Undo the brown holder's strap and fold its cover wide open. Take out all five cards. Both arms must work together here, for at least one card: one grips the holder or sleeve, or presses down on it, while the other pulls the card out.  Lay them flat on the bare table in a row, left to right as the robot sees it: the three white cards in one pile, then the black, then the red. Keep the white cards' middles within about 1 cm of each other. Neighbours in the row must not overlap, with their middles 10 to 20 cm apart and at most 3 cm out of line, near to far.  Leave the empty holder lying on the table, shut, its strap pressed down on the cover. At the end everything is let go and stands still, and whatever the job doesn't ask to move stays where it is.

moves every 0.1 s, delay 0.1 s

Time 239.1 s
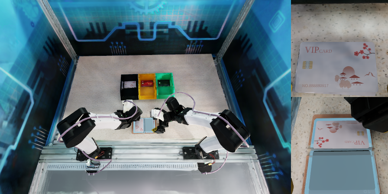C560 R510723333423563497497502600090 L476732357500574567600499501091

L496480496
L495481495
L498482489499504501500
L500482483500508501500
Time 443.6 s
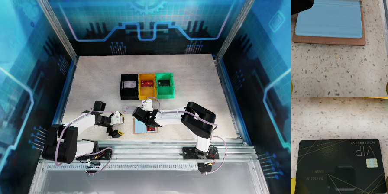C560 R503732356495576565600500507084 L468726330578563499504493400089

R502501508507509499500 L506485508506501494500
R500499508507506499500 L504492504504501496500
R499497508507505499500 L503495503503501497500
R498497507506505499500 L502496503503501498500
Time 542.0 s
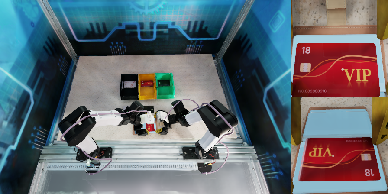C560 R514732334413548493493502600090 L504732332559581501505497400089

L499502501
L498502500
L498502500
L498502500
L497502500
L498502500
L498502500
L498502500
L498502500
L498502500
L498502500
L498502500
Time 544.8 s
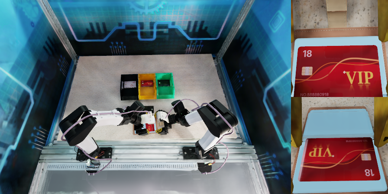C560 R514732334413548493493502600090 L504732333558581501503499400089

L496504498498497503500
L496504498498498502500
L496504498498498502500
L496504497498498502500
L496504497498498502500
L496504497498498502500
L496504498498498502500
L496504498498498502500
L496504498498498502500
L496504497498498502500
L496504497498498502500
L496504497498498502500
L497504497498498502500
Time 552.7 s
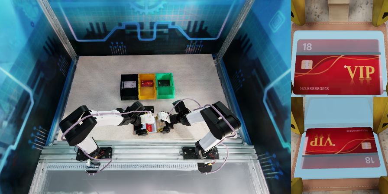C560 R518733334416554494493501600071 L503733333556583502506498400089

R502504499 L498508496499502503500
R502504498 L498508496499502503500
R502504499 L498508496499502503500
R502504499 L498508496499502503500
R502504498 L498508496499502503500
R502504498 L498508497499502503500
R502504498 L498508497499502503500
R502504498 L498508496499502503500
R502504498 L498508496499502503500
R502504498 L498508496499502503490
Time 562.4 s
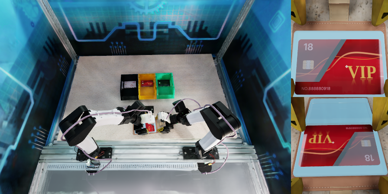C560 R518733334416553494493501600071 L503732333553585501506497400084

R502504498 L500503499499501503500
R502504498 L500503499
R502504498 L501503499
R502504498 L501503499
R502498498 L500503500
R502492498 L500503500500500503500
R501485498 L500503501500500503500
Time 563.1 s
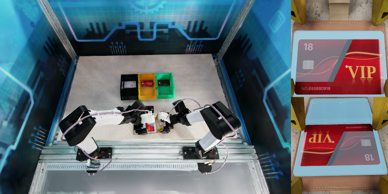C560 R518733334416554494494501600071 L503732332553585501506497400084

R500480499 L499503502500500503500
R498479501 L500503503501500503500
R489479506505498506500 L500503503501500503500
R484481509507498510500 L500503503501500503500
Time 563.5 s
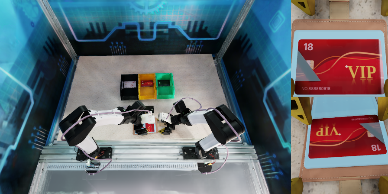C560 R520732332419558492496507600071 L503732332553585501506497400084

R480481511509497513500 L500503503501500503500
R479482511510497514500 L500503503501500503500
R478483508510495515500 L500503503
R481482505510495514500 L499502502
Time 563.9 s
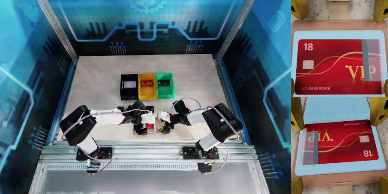C560 R518733334417555495497504600071 L503733332551586501506497400084

R483483503508495512500 L499502502
R485486501506495510500
R486486501506494509500
R486486500506494509500
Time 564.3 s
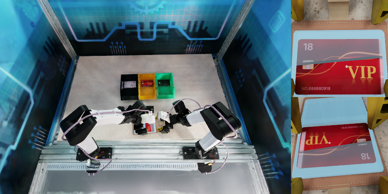C560 R517733335416554496498503600071 L502733333550586501506498400084

R487486500506494508500
R487486500506494508500
R487486500506494508500
R487486500506494508500
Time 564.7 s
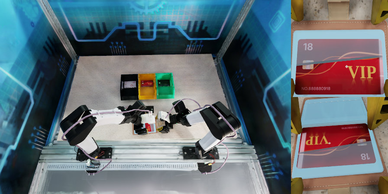C560 R517733335416553496498503600071 L502733333550586501506498400084

R487486500506494508500
R487486500506494508500
R489484499505494508500
R492481498503494507500
R494479498502494507500
R496476497501495506500
R495476497502494507500
R494477498504494508500
R491477502506494509500
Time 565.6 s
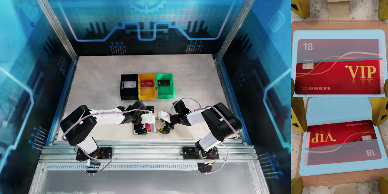C560 R518733333417555493497508600071 L502733333550586501506498400084

R491477503506495509500
R490477503506495509500
R490477503506495509500
R490477503507495509500
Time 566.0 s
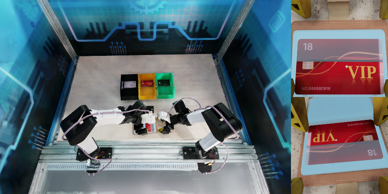C560 R518733333417556493497509600071 L502733333550586501506498400084

R490477503506495509500
R490477503506495509500
R490477504507495509500
R490477503507495509500
R490477503507495509500
R490477503507495509500
R490477504507495509500
R490477504507495509500
R490479504506495509500
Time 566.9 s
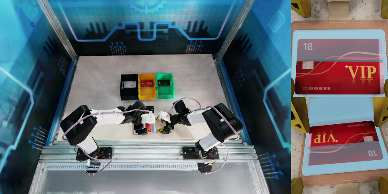C560 R518732333417555493497508600071 L502733333550586501506498400084

R491480503506495509500
R491481503506495509500
R491481504506495508500
R491481504506496508500
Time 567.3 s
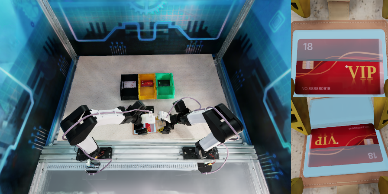C560 R518731333417555493496508600071 L502733333550586501506498400084

R491482504506496508500
R491482504506496508500
R491482504506496508500
R491482504506496508500
R491482504506496508500
R491482504506496508500
R492483505506496507500
R493486505506497506500
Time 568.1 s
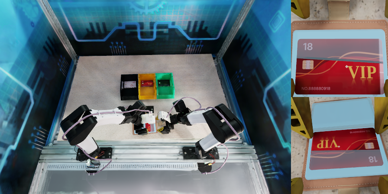C560 R517729333415552492494506600071 L502733333550586501506498400084

R496491504504498504500
R498495501503499502500
R498496501
R498497502
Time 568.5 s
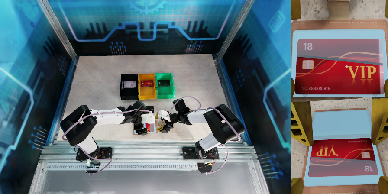C560 R516728333414550492493504600071 L502733333550586501506498400084

R499498502
R499498502
R499498502
R499498501
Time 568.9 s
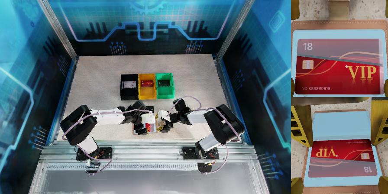C560 R516727333414550492493504600071 L502733333550586501506498400084

R499498502
R499498502
R499498501
R498498501
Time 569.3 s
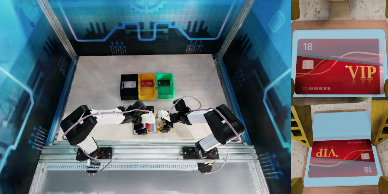C560 R516727333414550492493504600071 L502733333550586501506498400084

R499498501
R499498502
R499498502
R499498502
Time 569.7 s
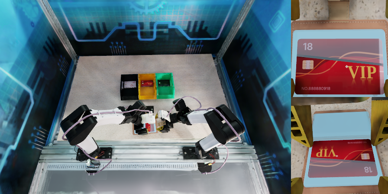C560 R516727333414550492493504600071 L502733333551586501506498400084

R499498502
R499498502
R499498501
R499498501
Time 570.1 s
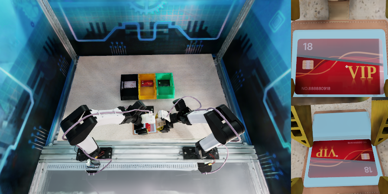C560 R516727333414550492493504600071 L503733333551586501506498400084

R499498501
R499498501
R499498501
R499499502
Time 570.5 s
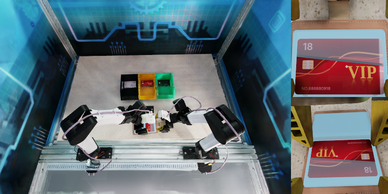C560 R516727334414550492493503600071 L503733333551586501506498400084

R499499502
hold
hold
hold
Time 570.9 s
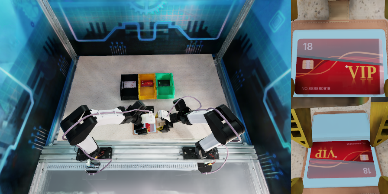C560 R516727334413550492493503600071 L503733333551586501506498400084

hold
hold
hold
hold
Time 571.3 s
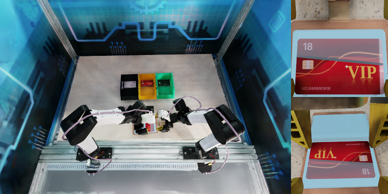C560 R516727334413549493493502600071 L503733333551586501506498400084

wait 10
R495503501502500503500
R491505502504499505500
R490508501504499506500
R494511496500499503500
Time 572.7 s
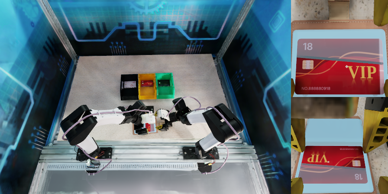C560 R514728336411546495492495600071 L503733333551586501506498400084

R498510494497500501500
R500509494496500500500
R501512491494500498500
R502513490493500498500
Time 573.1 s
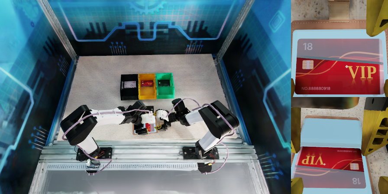C560 R513729337411545495492494599071 L503733333551586501506498400084

R502513489493500498500
R503512490493500498500
R503511489493500497500
R503510490493500498500
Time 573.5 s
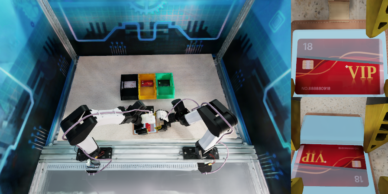C560 R513730336411545495492495600071 L503733333551586501506498400084

R503510490493500498500
R503510490493500498500
R503509490494500498500
R502508490494500498500
R502508490494500498500
R502509490494500498500
R503508491494500498500
R503508491494500498500
R503508491494500498500
R502508491494500498500
R502508491494500498500
R503508491494501498500
R502508491494500498500
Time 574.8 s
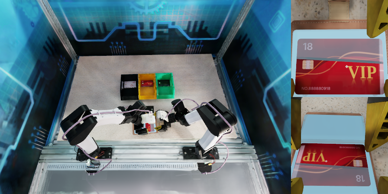C560 R513730336411546494492496600071 L503733333551586501506498400084

R502508491495500498500
R502507492495500498500
R502507492495500498500
R502507493495500498500
R502507493495500498500
R502507493495500498500
R502507492495500498500
R502507493495500498500
R502506493496500498500
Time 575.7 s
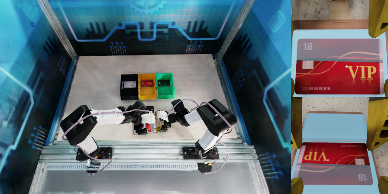C560 R513731336411546494492497600071 L503733333551586501506498400084

R502506493496500498500
R502506493496500498500
R502507493494501498500
R503508492491502498500
R503509492491502498500
R504509491492502498500
R503508492494501498500
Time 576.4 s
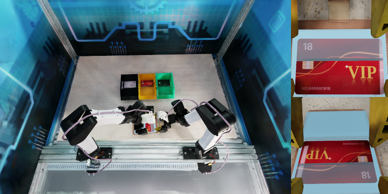C560 R514731335411546493493501600071 L502733333551586501506498400084

R504509491494501497500
R504509492495501497500
R504509492495501497500
R504509492495501497500
R504509492495501497500
R504509492495501497500
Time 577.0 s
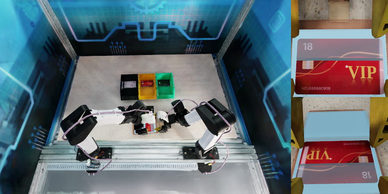C560 R514731335411546493493501600071 L502733333551586501506498400084

R504509492494501497500
R504509492494501497500
R504509493494501497500
R503509493495501497500
R503509493495501497500
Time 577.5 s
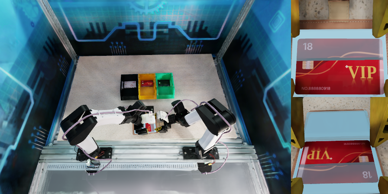C560 R514731335411546493493501600071 L502733333551586501506498400084

R504509493495501497500
R504509493495501497500
R504509493495500497500
R504508493495500497500
R504509493494501497500
R504509493495501497500
R504509493495501497500
R504509493495501497500
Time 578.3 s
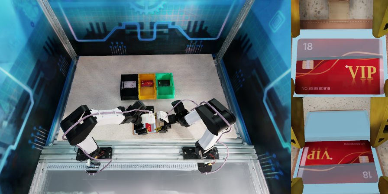C560 R514731335411545493493501600071 L502733333551586501506498400084

R504509493494501497500
R504509493494501497500
R504508493494501496500
R504508493495500496500
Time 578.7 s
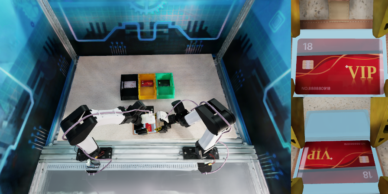C560 R514731335411545493493501600071 L502733333550586501506498400084

R504508493495501496500
R503507494495501497500
R503508494495501497500
R504509494495501496500 L500499500
R505511494494501495500 L500498500
R505512494494502495500 L500497499
R506512495495502494500 L500496499
R505512495495502494500 L500496499
R506512495495502494500 L500496500
R505512495495502494500 L500496500
R505512495495502494500 L501496500
R505512495495502494500 L501496500
R505512495495502494500 L500496500
R505512495495502494500 L501496500
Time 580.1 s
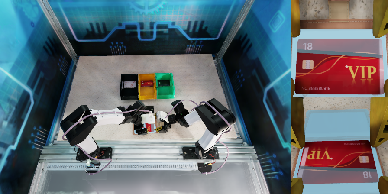C560 R514731335411545493493502600071 L502733333550586501506498400084

R505512495495502495500 L501496500
R505511495495502495500 L501496500
R505511496495502495500 L501495500
R505511496495502495500 L501495500
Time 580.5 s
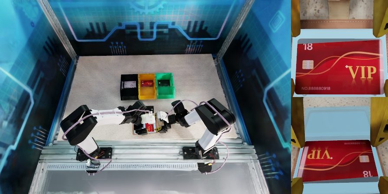C560 R514732334411545493493502600071 L502733333550586501506498400084

R505511496495502495500 L501495500
R505511496495502495500 L501496500
R505511496495502495500 L501496500
R505511496495502495500 L502496500
R505511496495502495500 L502496500
R505511496495502495500 L502496500
R505511496495502495500 L502496500
R505511496495502495500 L502496500
R505511496495502495500 L502496500
R505511496495502495500 L502496500
R506511496495502495500 L502497500
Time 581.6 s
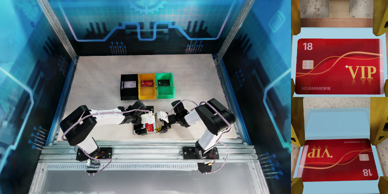C560 R513732334411545493493502600071 L502733333549587502506498400084

R506511496495502495500 L502497500
R506511496495502495500 L502497500
R506511496495502495500 L502497500
R505509496496502496500 L502498500500501500500
R504507497496501497500 L502498500500501501500
R503505497497501498500 L502498500500501503500
R502503498 L502498500500501504500
R502503498497501498500 L502499499500501504500
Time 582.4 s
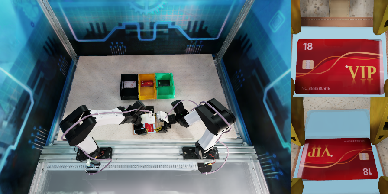C560 R513732334411545493493502600071 L501733332548588502506498400084

R502504498498501498500 L502500500500501504500
R502504499498501498500 L502500500500501503500
R502504499498501498500 L503500500
R502504499498501498500 L503501500
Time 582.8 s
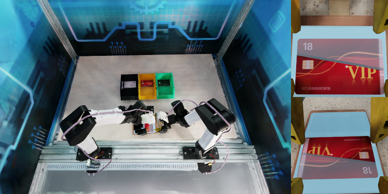C560 R513732334411545493493502600071 L501733332546589502507499400084

R503504499498501498500 L503501500
R503504499498501498500 L503501500
R503504499498501498500 L503501500
R503504499498501498500 L503501500
R503504499498501498500 L503501500
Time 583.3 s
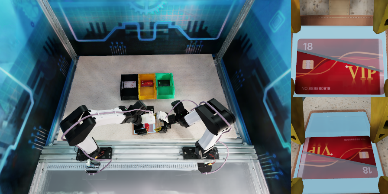C560 R513731334411545492492502600071 L501732332545589502507499400084

R503504499498501498500 L503501501
R503504499498501498500 L503502501
R503504499498501498500 L503502500
R503504499498501498500 L502502500
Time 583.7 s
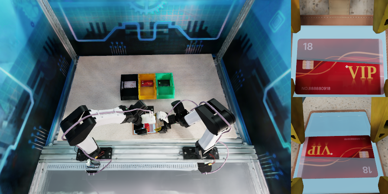C560 R513731334411545492492502600071 L501732332544590501507498400084

R503504499498501498500 L502502500
R503504499498501498500 L503502500
R503504499498501498500 L503502500
R503504499498501498500 L503502500
R503504499498501498500 L503502500
R503504499498501498500 L503502500
R503504499498501498500 L502502500
R503504499498501498500 L502502500
R503504499498501498500 L502502500
R503504499498501498500 L502502500
R502504499498501498500 L502502500
R502504499498501498500 L502502500
R502504499 L502502500
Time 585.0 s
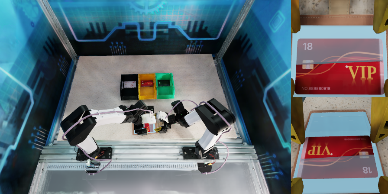C560 R513731334411545492492502600071 L501732332544590501507498400084

R502503499 L502501500
R502503500 L502501500
R502504499
R502503500
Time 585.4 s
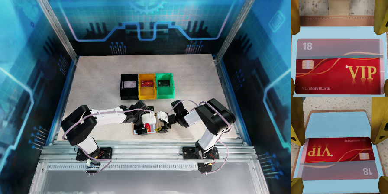C560 R513732334411545492492502600071 L502733332544590501506498400084

R502503499
R502504499
R502503500
R502503500
R502503499
R502503500
R502503500
R502503500
R502503500 L499499500
R502503499 L499498500
R502503500 L499498500
R502504499 L499498500
R502503500 L499498499
R502503500 L499498500
R502503500 L499498500
R502504499 L499498500
R502503500 L499498499
R502503500 L499498499
R502503500 L499498500
R502504499 L499498500
R502503499 L499498500
R502503499 L499498499
R502503500 L499498500
R502503500 L499498499
R502503500 L499498500
R502503499 L499498500
R502503500 L499498499
R502504500 L499498499
R502503499 L499498500
R502503500 L499498500
R502504499 L499498499
R502503500 L499498499
R502503500 L499498500
R502503499 L499498500
R502504500 L499498500
R502503500 L499498499
R502503500 L498499499
R502503500 L496500498500500501500
R502503500 L495500498
R502503500 L493500498
R502503500 L492500499
R502503499 L491500498
R502503499 L490500497
R502503500 L488500496
R502503500 L488500496
